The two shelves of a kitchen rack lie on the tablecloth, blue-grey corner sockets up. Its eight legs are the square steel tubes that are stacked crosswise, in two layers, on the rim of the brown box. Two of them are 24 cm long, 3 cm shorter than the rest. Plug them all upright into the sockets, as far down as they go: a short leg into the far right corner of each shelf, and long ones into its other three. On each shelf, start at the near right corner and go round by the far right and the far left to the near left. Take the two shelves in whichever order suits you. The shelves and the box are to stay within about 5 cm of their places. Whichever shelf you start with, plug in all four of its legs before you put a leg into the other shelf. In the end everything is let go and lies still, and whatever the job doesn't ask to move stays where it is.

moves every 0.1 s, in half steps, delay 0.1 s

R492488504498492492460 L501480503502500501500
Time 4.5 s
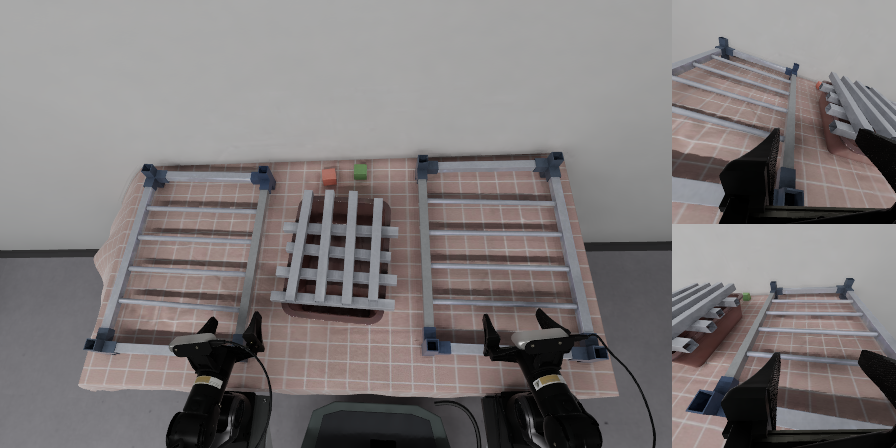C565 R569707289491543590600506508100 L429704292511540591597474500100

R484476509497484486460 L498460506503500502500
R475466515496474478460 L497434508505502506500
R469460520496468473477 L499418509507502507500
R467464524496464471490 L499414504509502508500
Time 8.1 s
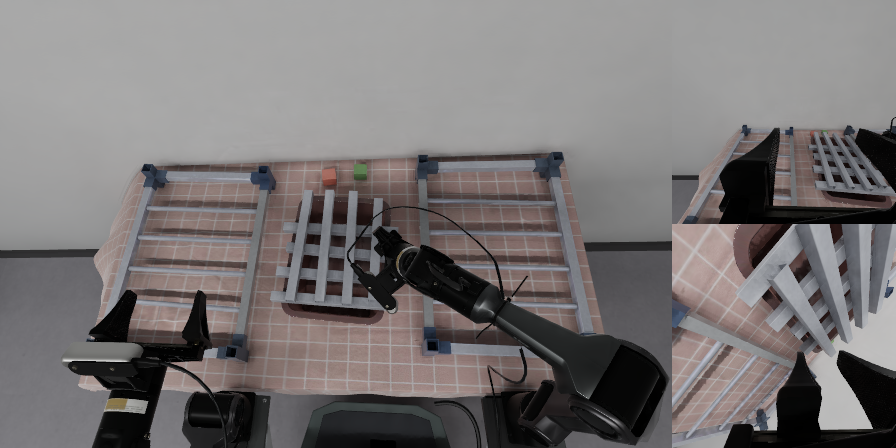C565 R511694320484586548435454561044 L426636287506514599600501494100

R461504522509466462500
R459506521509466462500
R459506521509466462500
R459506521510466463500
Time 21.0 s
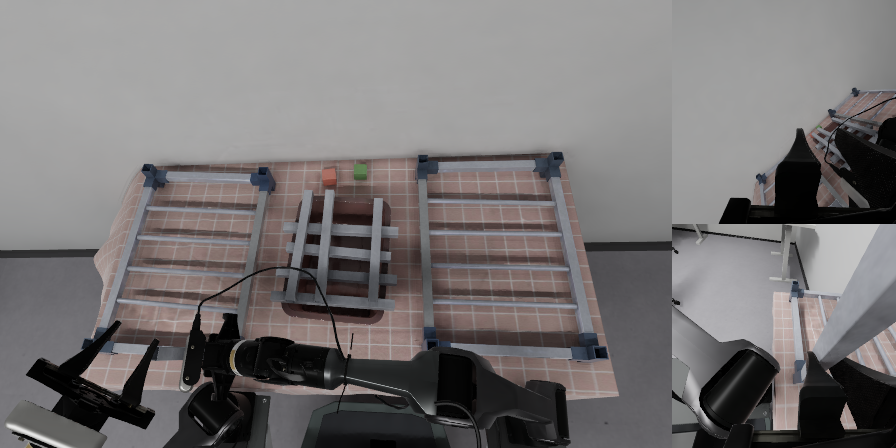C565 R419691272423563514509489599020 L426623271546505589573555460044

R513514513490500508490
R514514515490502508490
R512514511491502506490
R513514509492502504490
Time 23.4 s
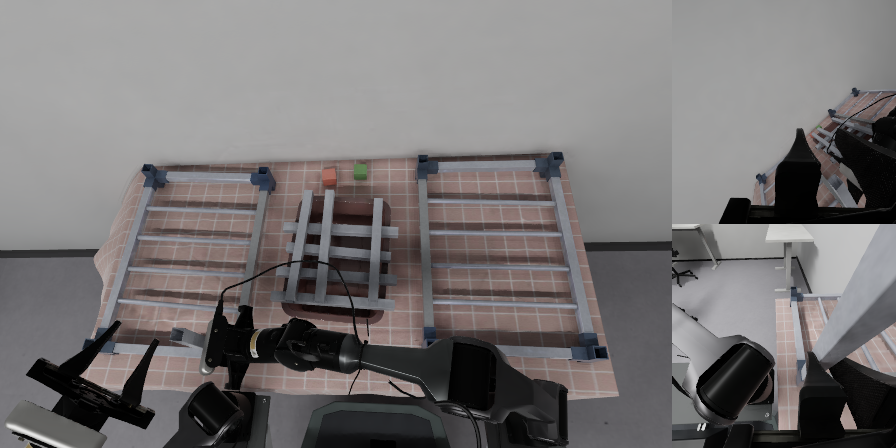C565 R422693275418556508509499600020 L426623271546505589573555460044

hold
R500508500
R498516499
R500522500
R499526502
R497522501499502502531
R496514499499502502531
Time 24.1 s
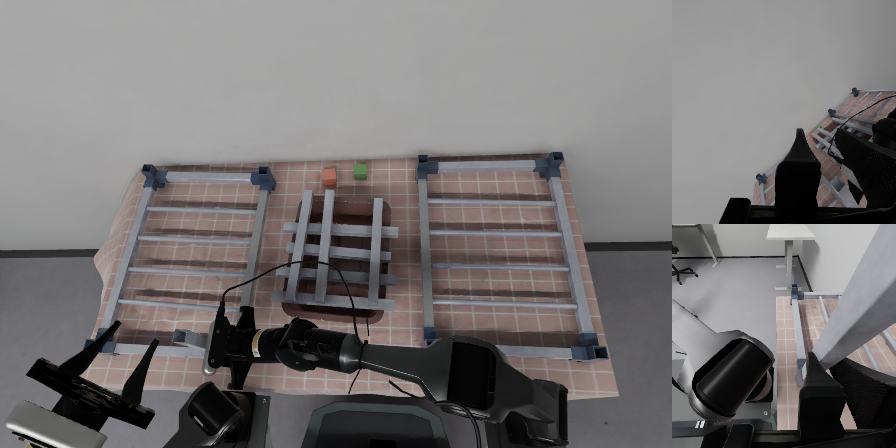C565 R423695275418557508508498600023 L426623271546505589573555460044

R496510499499502502524
R493500500499502504505
R491496499
R491496499
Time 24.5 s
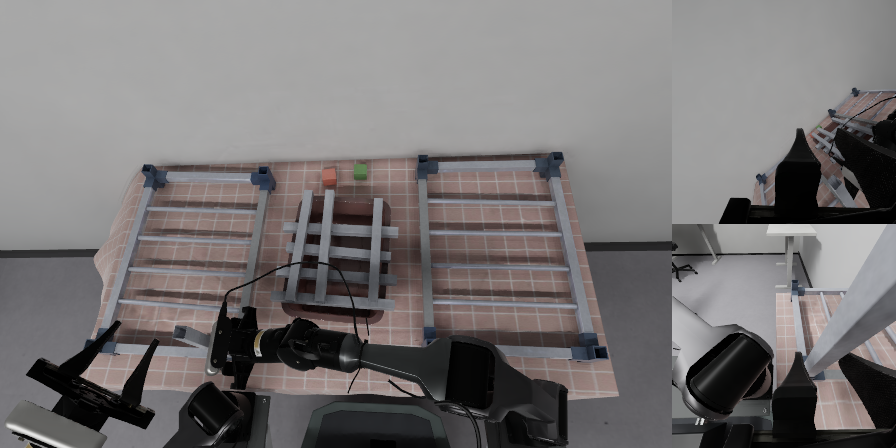C565 R423697275419558507508498600049 L426623271546505589573555460044

R493496500
R494498498
R495498497
R521484495 L512508508500506510500
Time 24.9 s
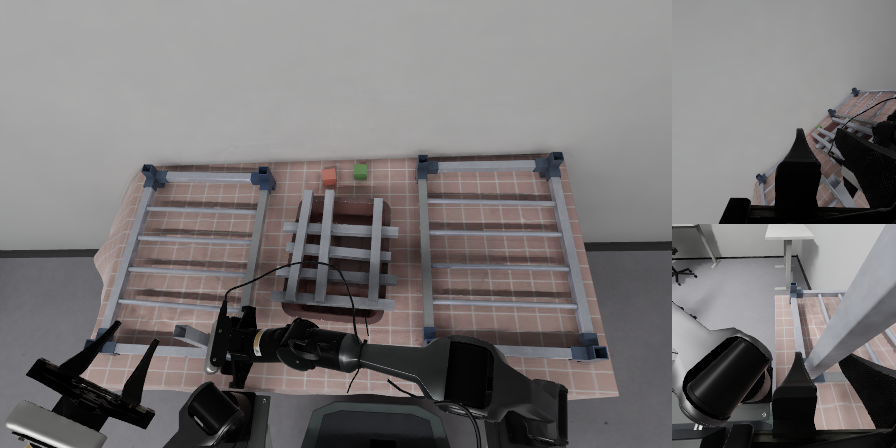C565 R423697276418556508509499600049 L426623271546505589573555460044

R543470493 L522518515501512520500
R562454491 L536532525500518532500
R566438492 L545542533501520542500
R564442502501502503500 L551548535500522546500
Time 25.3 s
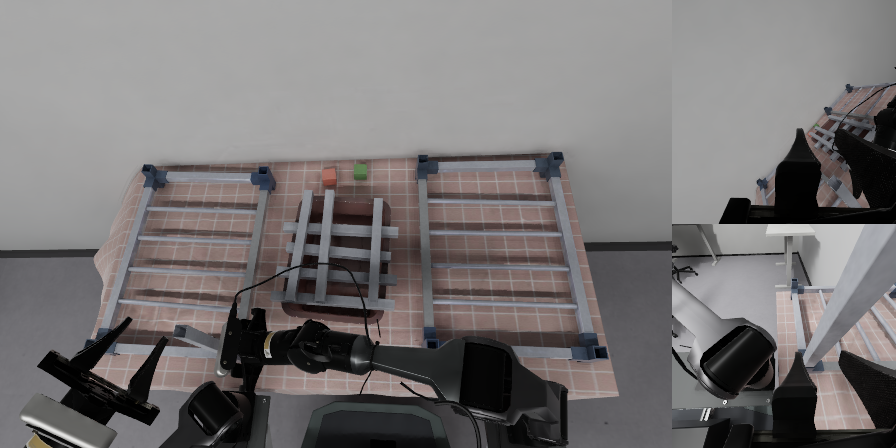C565 R429695274419558507509499600049 L429625273551508586565561455044

R561454510499504502500 L552548533502524547500
R565466525493508500500 L554550531502524547500
R572472537488512499500 L552550530503522548500
R576476544484514499500 L553552529505522547500
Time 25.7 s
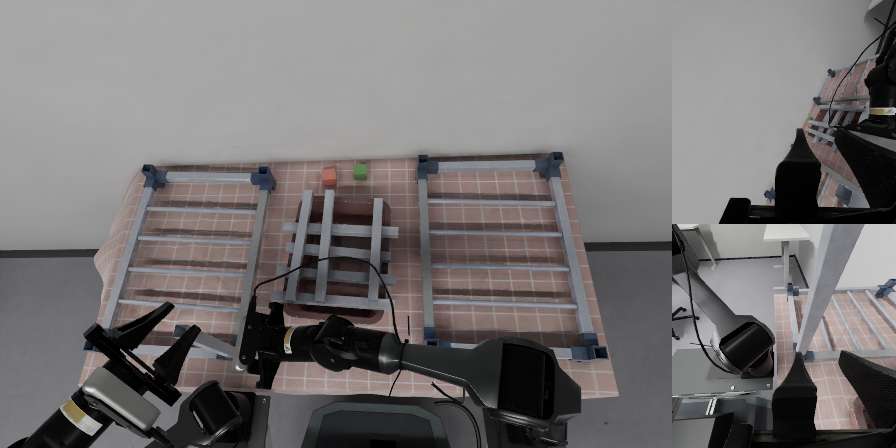C565 R439688276418557509512501599049 L437632278559521578542575448044

R577476547484514499500 L552552526505522547500
R576476544484514499500 L554554524505522547500
R576474542483512500500 L554554524506522548500
R577476540483512500500 L553554522506522548500
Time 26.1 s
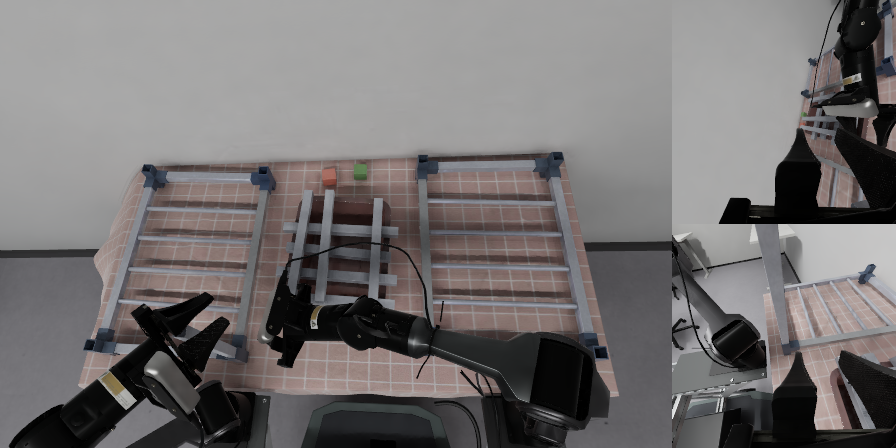C565 R451685285420558512522510597049 L446640282561534571516583447044

R578476538482510502500 L553554522506522548500
R578478538482510502500 L553554519506522548500
R576480537482510502500 L553556519507522546500
R576480537482510505500 L553556519509522547500
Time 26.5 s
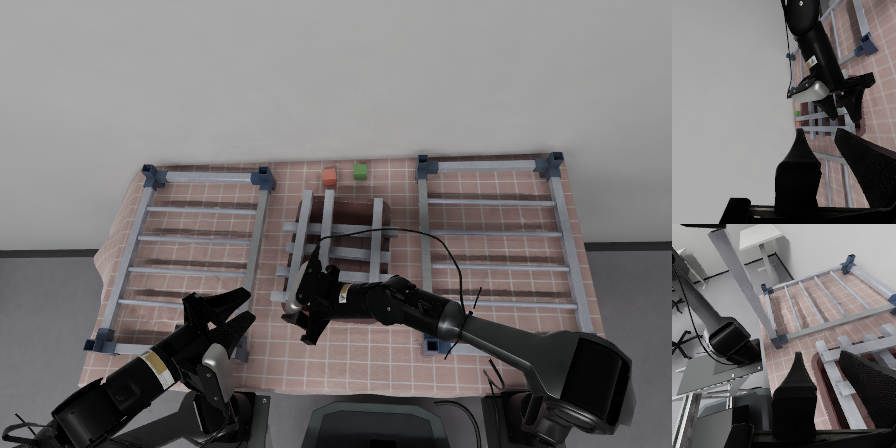C565 R463683293420559513530519593049 L455648285560547565488585449044

R577480536482510505500 L554556517509522547500
R577480533483510508500 L555554515510524546500
R575480532483508508500 L557554512507524543500
R575480532484508509500 L556552514510524543500
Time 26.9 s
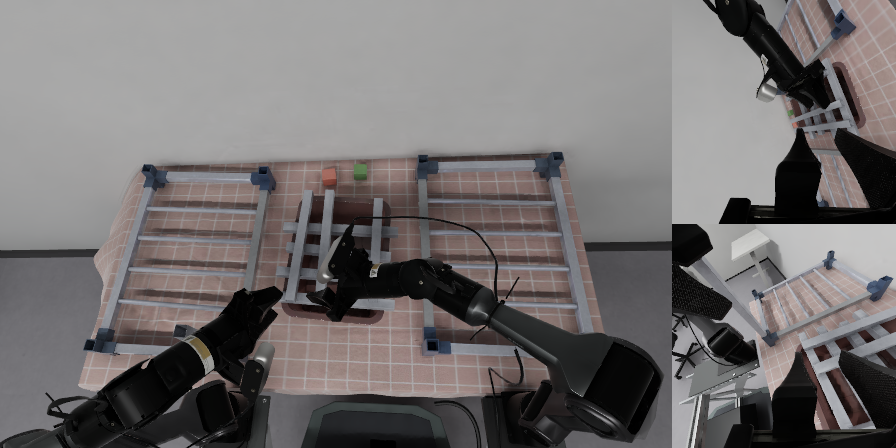C565 R475680301420558515537529588049 L463657287553560560460580455044

R575480532483508510500 L556552514511524544500
R576482530483508510500 L556552514511522544500
R575482529485508512500 L556552514513522545500
R574482526484508513500 L554552513513522545500
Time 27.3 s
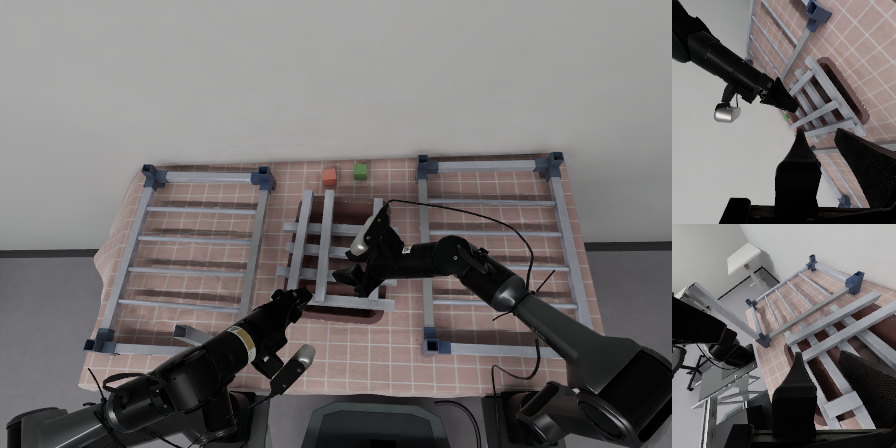C565 R488679309418555517543538582049 L471666289544570557437569464044

R574480526485510514500 L554550513514522543500
R574480526487510515500 L553548512512522542500
R574480526487510515500 L551548513512522542500
R574482523489508517500 L551548513514524543500
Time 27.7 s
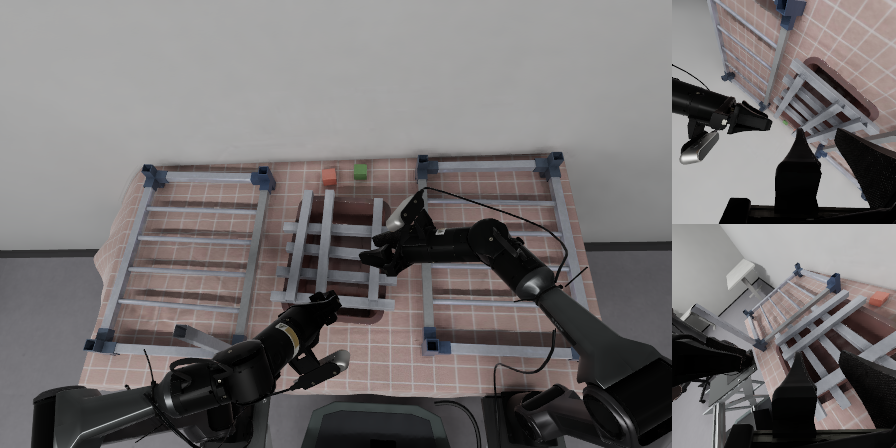C565 R501677316417551520547548574049 L480676291532576556418552477044

R574482523488508518500 L551550513514524543500
R573480521489508519500 L551548513514522543500
R571482519489508519500 L550548512514522543500
R548486508493504514500 L533532508510516531500
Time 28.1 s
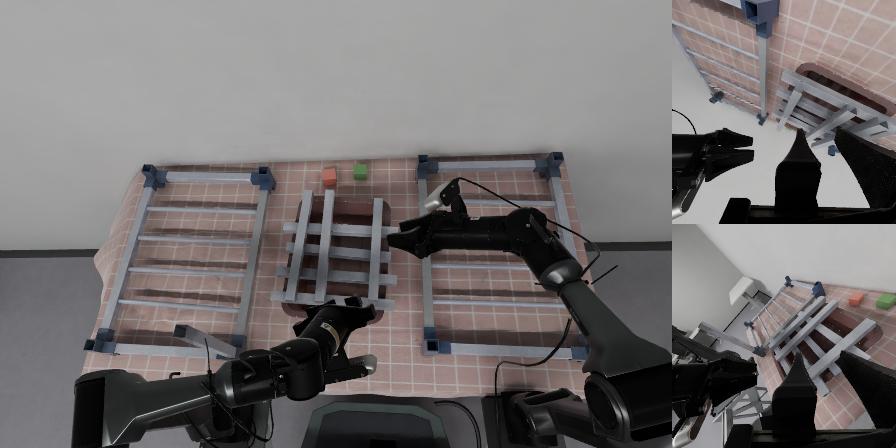C565 R514675323414546525549556567049 L490685293521579558406533491044

R521492497494498508500 L529530507510514528500
R502496489497494505500 L526528508511514527500
R498498489498494503500 L528530509511514529500
R497498491498494503500 L517520507508510520500
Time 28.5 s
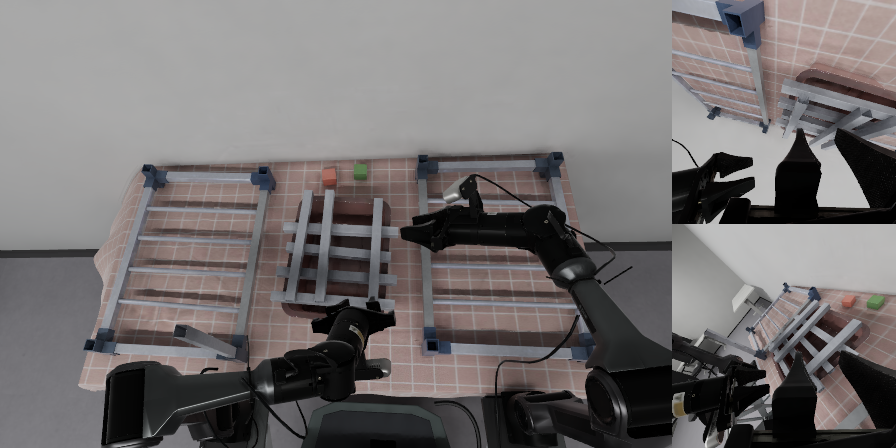C565 R518674324414543526549559564049 L495691294514579560402518500044

R498498492498496503500 L514514507508508517500
R497498493 L513512506506508516500
R499498494 L514514505506508516500
L512514503506508516500
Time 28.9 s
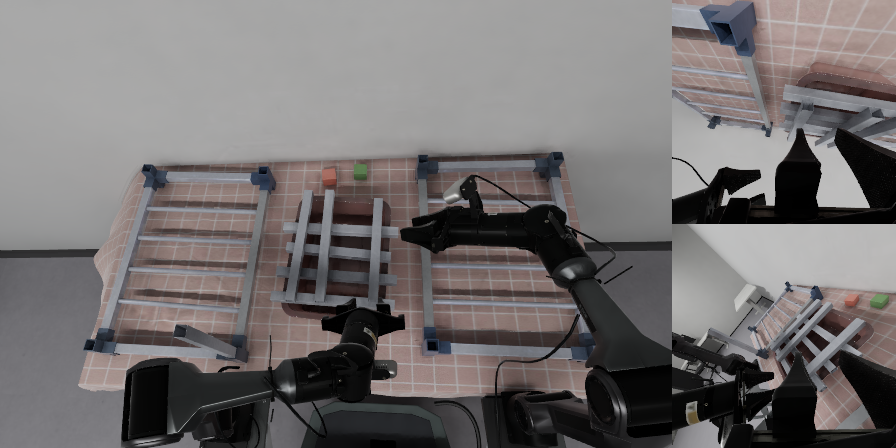C565 R518674324413542524547560565049 L498694294511578562401510504044

L511512505507508514500
L511510505505506513500
L510510507505506513500
L507508504504506512500
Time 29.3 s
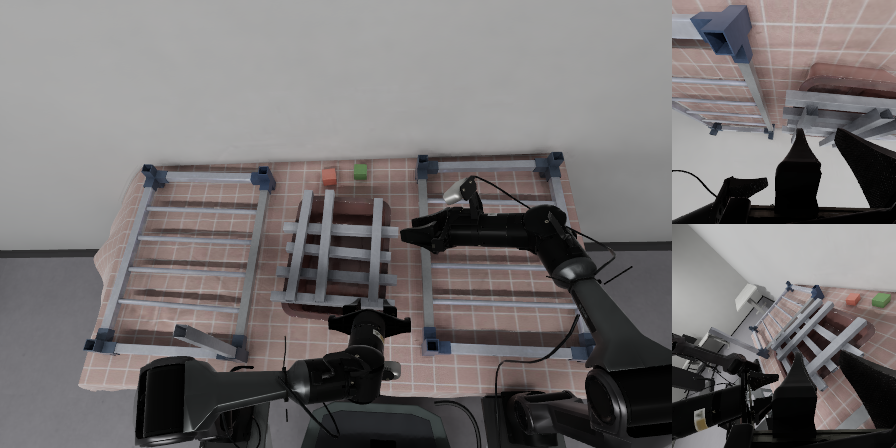C565 R518674323412542524547561564049 L500697295508577563400504508044

L503504502503504509500
L501500503503502507500
L501498503504502505500
L498498503
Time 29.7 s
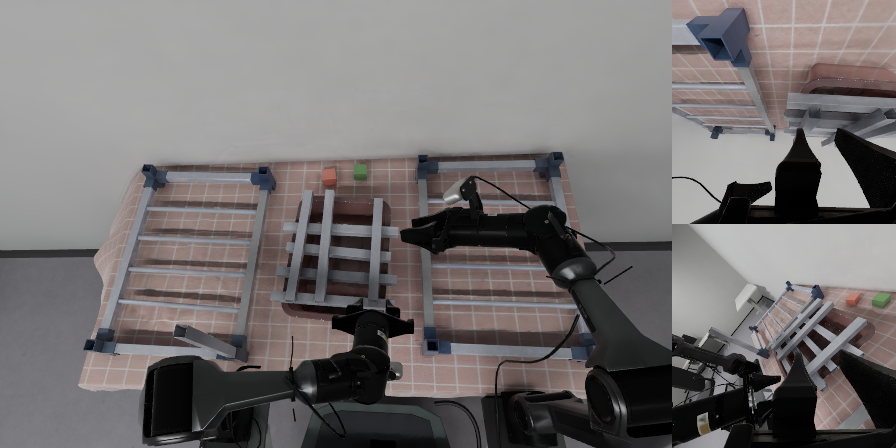C565 R518674323412542524547561564049 L501698295507577563400502510044

L498498503
hold
hold
hold
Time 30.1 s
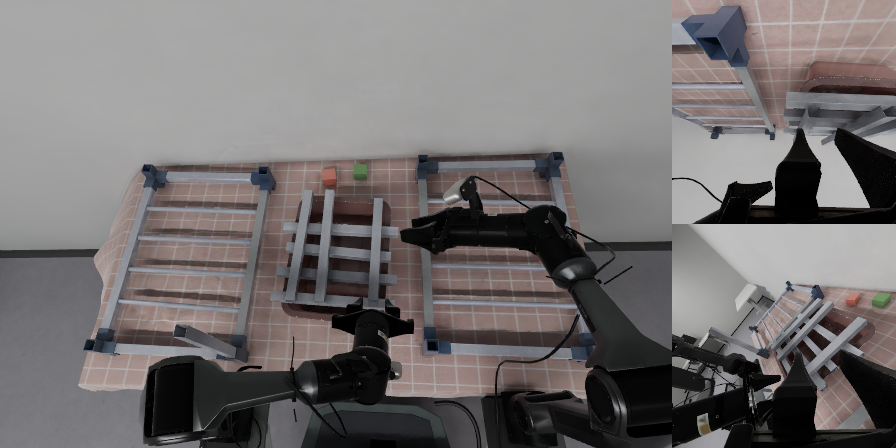C565 R518674323412542524547561564049 L501698295506576564401500510044

hold
hold
L499518523
L496534548
L500552560
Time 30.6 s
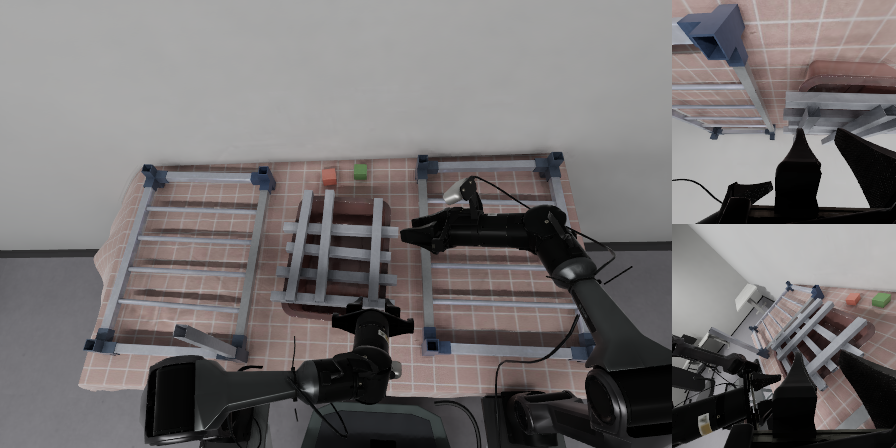C565 R518674323412542524547561564049 L500699297506576565401499510044

L504562558
L505554542
L504542529
L500524517
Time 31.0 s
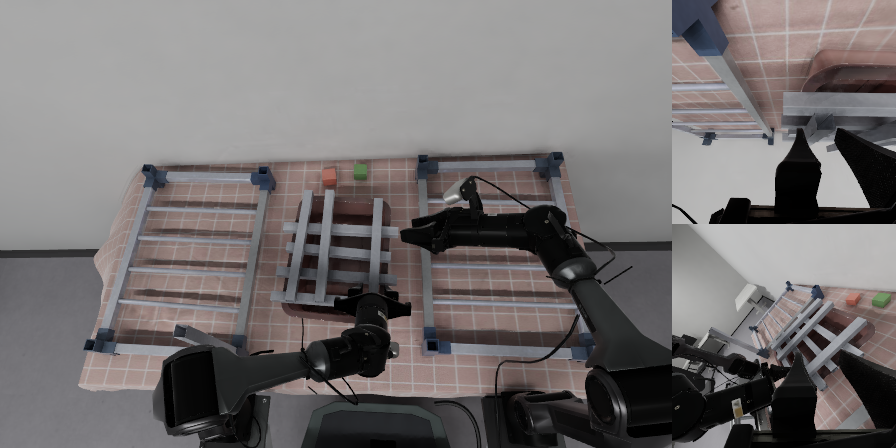C565 R518674323412542524547561564049 L501707305506576565401498511044

L499514509
L498508503498500496460
L497508501498500496460
L497508501497498498471
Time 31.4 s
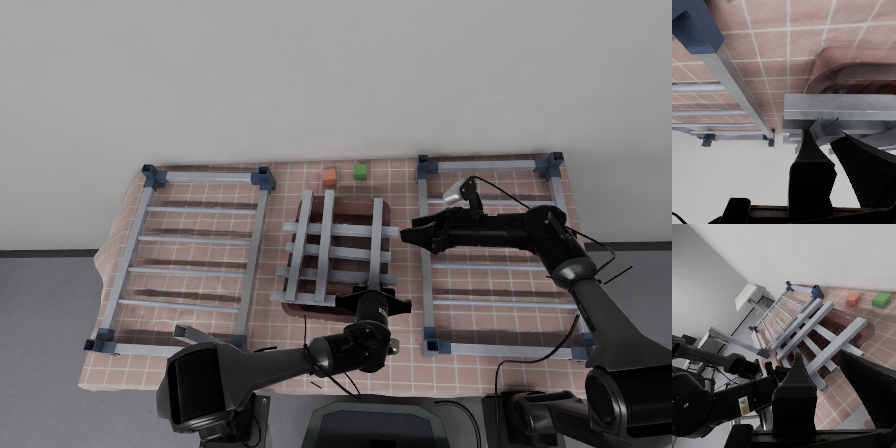C565 R518674323412542524547561564049 L502708307506576565401498512025

L497506501497498498481
L496506499498498499481
L496506499498498499481
L496506499
